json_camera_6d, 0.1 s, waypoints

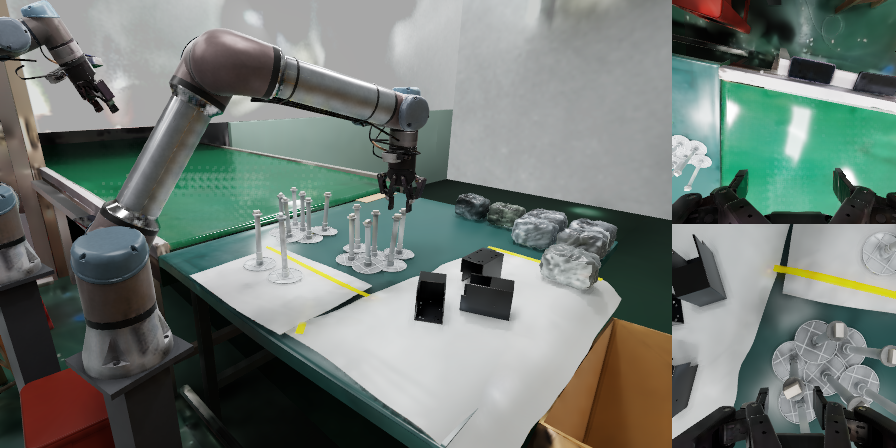R 181 -47 1123, 0 95 32, -83 -18 53, 49. L -731 -360 1269, 26 71 66, -83 -19 53, 88. Camera 489, 0 -95 -32
{"right": {"position": [0.181, -0.047, 1.123], "rotation": [-0.562, 0.260, -0.785, -0.827, -0.180, 0.533], "gripper": 0.049}, "left": {"position": [-0.731, -0.360, 1.269], "rotation": [-0.497, 0.678, -0.541, -0.829, -0.188, 0.526], "gripper": 0.088}}

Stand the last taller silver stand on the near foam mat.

{"right": {"position": [0.178, -0.019, 1.133], "rotation": [-0.562, 0.265, -0.783, -0.827, -0.180, 0.533], "gripper": 0.048}, "left": {"position": [-0.731, -0.360, 1.269], "rotation": [-0.497, 0.678, -0.541, -0.829, -0.188, 0.526], "gripper": 0.088}}
